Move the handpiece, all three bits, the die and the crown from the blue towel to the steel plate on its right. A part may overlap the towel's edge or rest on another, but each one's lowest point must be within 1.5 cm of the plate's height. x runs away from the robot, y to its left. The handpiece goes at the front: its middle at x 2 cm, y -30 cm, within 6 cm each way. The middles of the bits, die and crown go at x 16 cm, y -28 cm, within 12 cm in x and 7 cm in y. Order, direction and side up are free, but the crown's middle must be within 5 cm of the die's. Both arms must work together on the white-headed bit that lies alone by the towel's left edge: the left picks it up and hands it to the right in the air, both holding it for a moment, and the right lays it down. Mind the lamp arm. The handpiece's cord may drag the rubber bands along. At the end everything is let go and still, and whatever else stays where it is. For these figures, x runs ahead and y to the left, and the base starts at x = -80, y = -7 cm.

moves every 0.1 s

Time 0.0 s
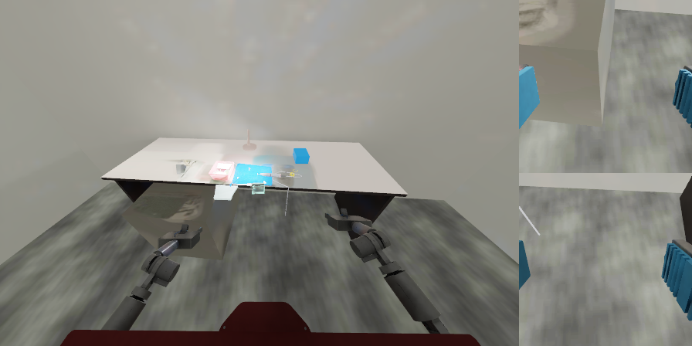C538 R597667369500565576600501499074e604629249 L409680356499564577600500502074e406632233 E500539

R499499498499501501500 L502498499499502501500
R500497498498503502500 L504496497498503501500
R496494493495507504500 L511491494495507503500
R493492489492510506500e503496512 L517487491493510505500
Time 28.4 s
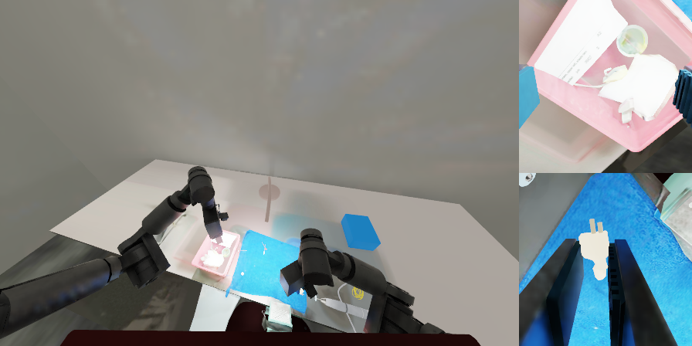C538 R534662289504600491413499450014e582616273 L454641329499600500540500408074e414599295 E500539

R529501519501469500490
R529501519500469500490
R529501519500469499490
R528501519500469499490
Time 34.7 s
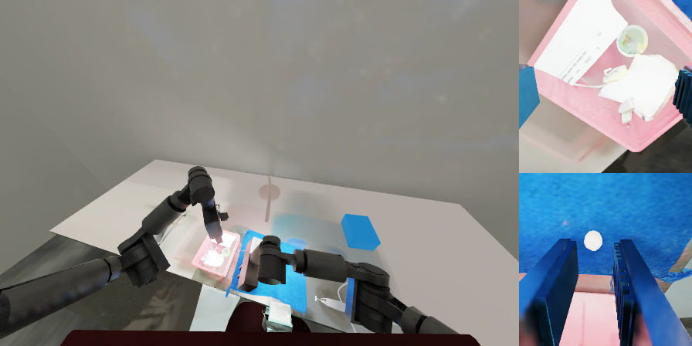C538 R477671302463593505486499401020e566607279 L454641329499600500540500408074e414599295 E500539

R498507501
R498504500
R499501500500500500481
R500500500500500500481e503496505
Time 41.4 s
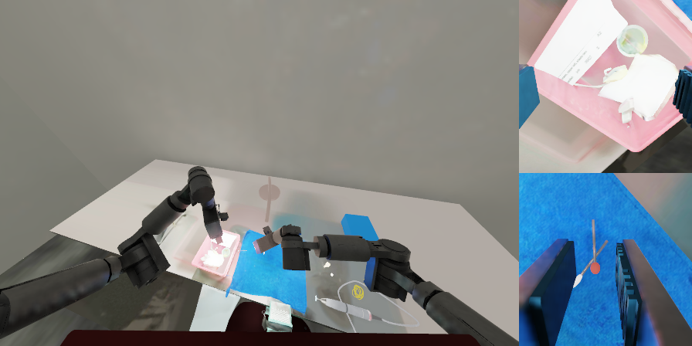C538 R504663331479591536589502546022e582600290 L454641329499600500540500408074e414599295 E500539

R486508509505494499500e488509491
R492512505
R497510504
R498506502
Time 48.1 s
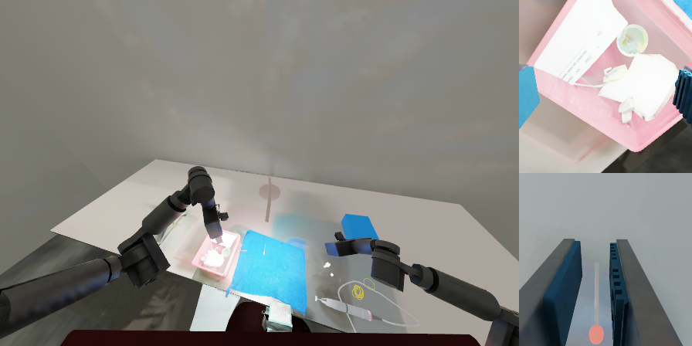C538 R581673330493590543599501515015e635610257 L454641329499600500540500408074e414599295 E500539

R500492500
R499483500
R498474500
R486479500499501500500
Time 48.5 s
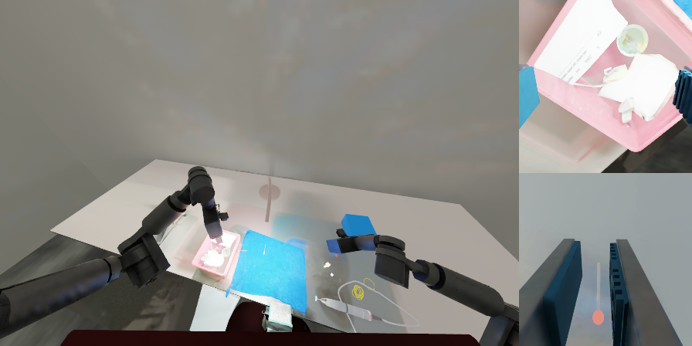C538 R581667330494590543599500515015e635609259 L454641329499600500540500408074e414599295 E500539

R476488499
R457494498498501500500
R445497497497501500500
R437498496497501500500
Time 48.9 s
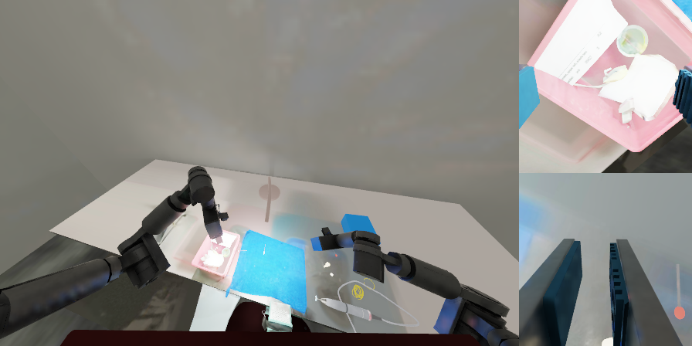C538 R562664329495592539599501512015e619612270 L454641329499600500540500408074e414599295 E500539

R435498497497502500500e437509523
R433498496497501500500e434506519
R432498495497501500500
R433498496497502500500
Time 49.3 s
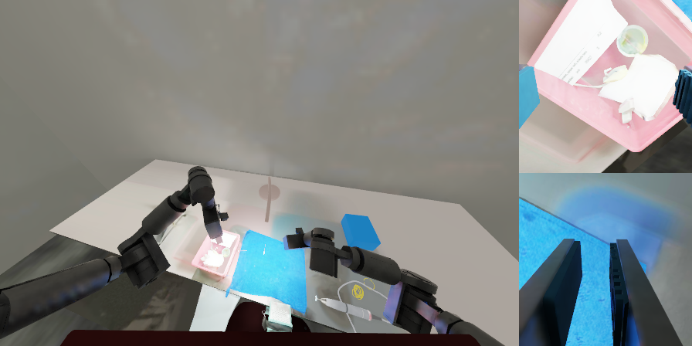C538 R538664328496593536600500509015e596614278 L454641329499600500540500408074e414599295 E500539

R433497496497502500500
R436497496497501500505
R439498495497501500505
R453499497
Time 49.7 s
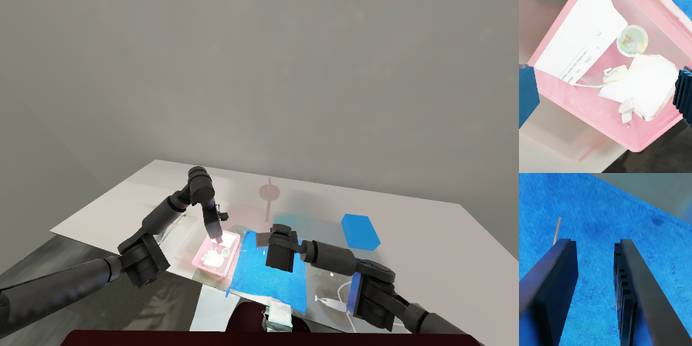C538 R509663326498595532600500506020e570606281 L454641329499600500540500408074e414599295 E500539

R466501498499500500500
R482507501
R492511503e495492504
R499510503e501493507
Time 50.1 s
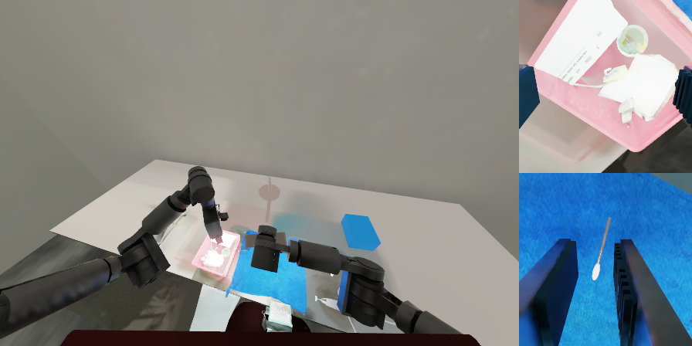C538 R502666327498595531600500506020e563603281 L454641329499600500540500408074e414599295 E500539

R500506503
R500503501
hold
hold
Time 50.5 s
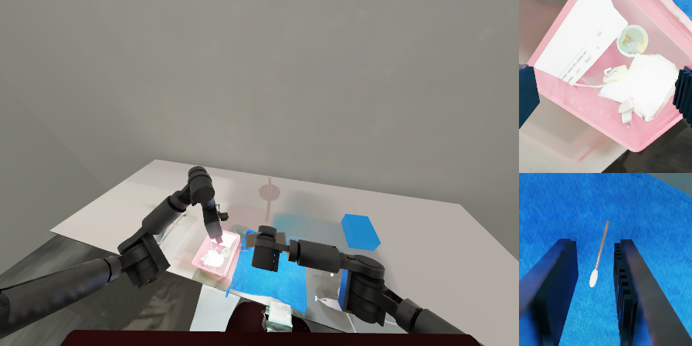C538 R502667327498595531600500506020e563602282 L454641329499600500540500408074e414599295 E500539

hold
R500503501
R500505502
R500509502500500500496
R500513503
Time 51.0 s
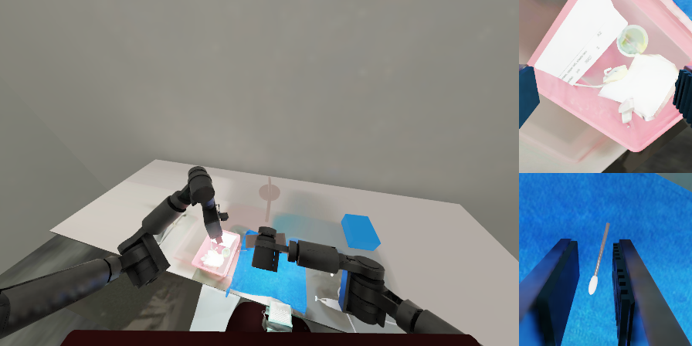C538 R502669328498595531600500506018e563602282 L454641329499600500540500408074e414599295 E500539

R500512503e500497503
R500509502e501495504
R500505502
R500504501
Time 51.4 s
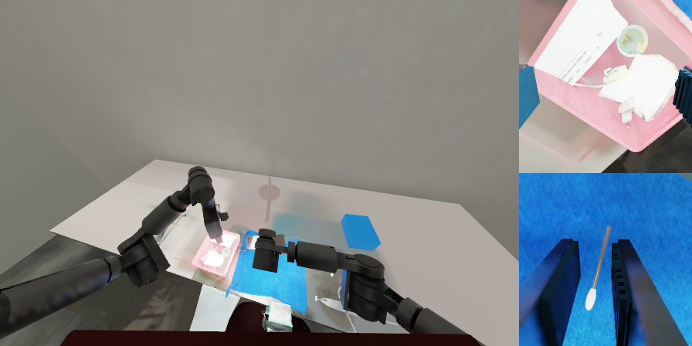C538 R502673329498595531600500506017e563602282 L454641329499600500540500408074e414599295 E500539

R500502501500500500483
R500500500500500500483
hold
hold
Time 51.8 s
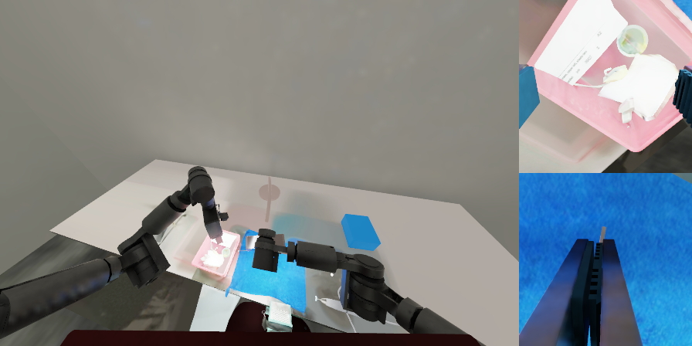C538 R502673329498595532600500506001e563602282 L454641329499600500540500408074e414599295 E500539

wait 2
R500497499
R500494498
R502488496
R504482495
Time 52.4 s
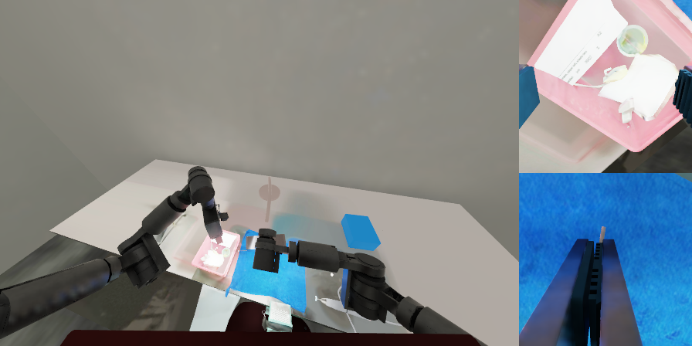C538 R503671328498595531600500506001e564602283 L454641329499600500540500408074e414599295 E500539

R516486496e518499509
R526491497e527503509
R528495500
R523497500
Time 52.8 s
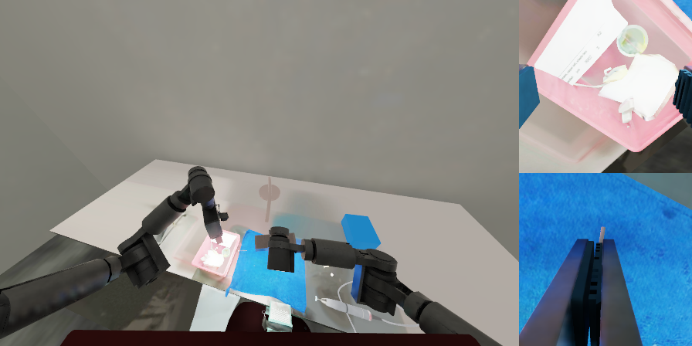C538 R511667326498595531600500507001e573603286 L454641329499600500540500408074e414599295 E500539

R516498500
R510499500
R504499500
hold
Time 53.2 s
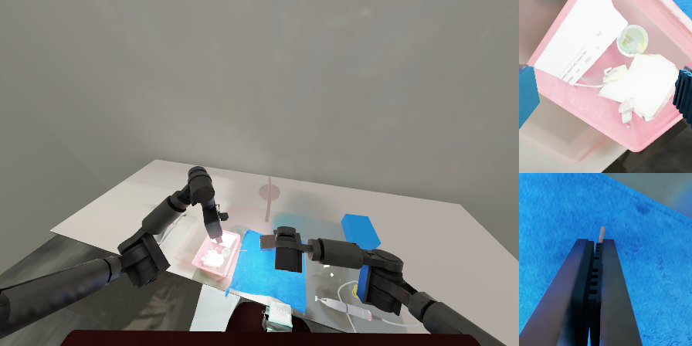C538 R515666326498595530600500506001e577604286 L454641329499600500540500408074e414599295 E500539

hold
hold
R504500500 L502502500500501499500
R508500501 L505504500500502499500
R519500501500499500500 L514509499501505499487
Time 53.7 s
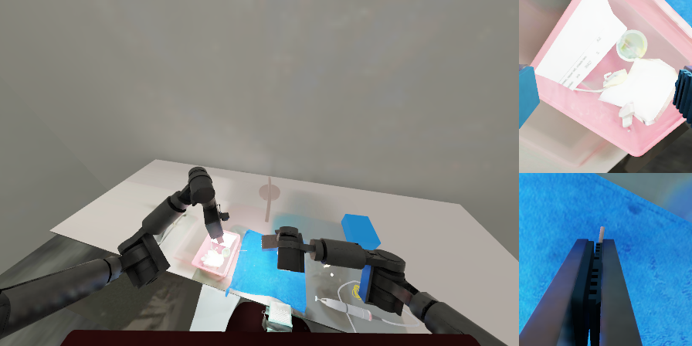C538 R518666326498595531600500507001e581604286 L456642329500600500537500407071e415599294 E500539

R528500501 L521514499501508499487
R543500502500498500500 L532523497500513498475
R554500503 L540529497500516498479
R562501504500498499500e553510486 L542530496501515498474
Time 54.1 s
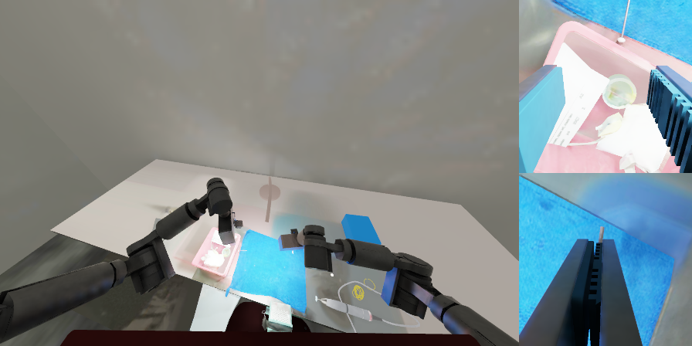C538 R537666327497595530599500510001e598607284 L470653328503600500519500402040e421600293 E500539

R564501503e554508481 L541529496501515497480
R565501503500499500500 L529527497500511498486
R564501503500498500500 L517524499500506499492
R555501502500498500500 L508519499
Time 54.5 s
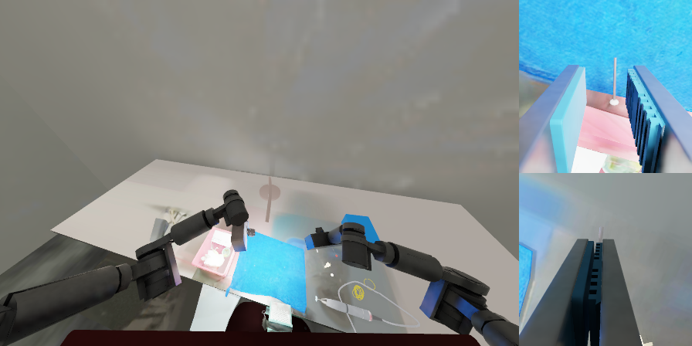C538 R563666328496595531599500513001e619608276 L480663327505600500505500400022e426601291 E500539

R545501501 L503515499
R528509501 L500510500
R516516501 L500506500
R506516500 L500503500
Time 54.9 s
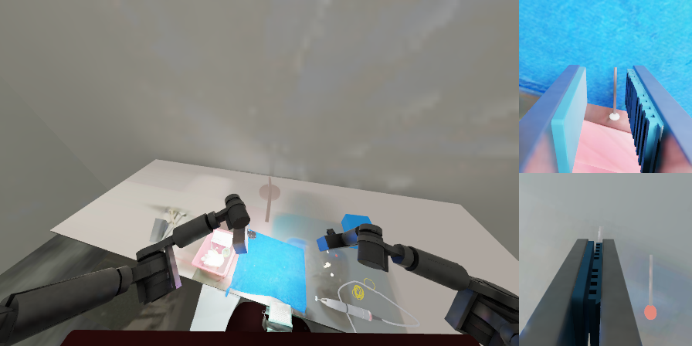C538 R573670328495595530599501514001e628607270 L481667327505600500505500400021e426603290 E500539

R502514500e497507493
R500510500e496507495 Le504503496
R500506499 Le504503496
R500503500500499500515
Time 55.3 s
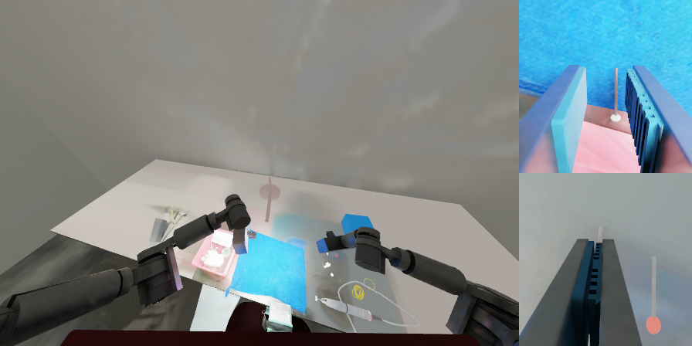C538 R573674328495595530599501514005e628609268 L481667327505600500504500400021e427603290 E500539

R500501500500499500515
R500499500500500500507
hold
hold
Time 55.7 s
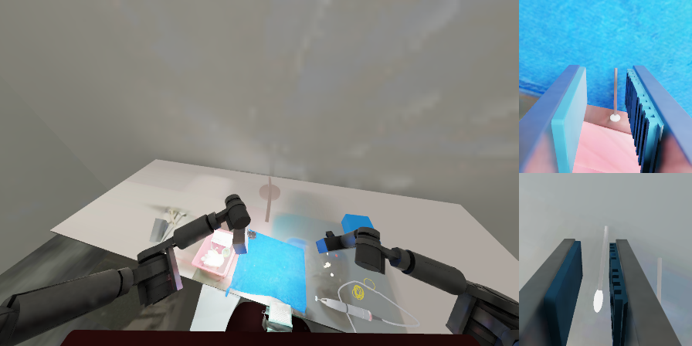C538 R572674328494595530599501515015e628609268 L481667327505600500504500400021e427603290 E500539

hold
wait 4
R500496500 L500503499
R500492499 L500506498
R498481497 L500510496500500500490
